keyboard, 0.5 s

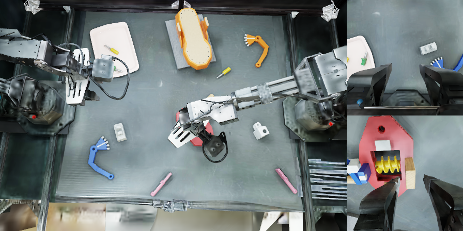R 49 856 197, -1 100 0, -72 -1 -70, 35. L -213 737 292, 32 95 0, -3 1 -100, 45. Camera 937, 1 96 28, 100 -1 0

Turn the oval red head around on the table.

R> a1
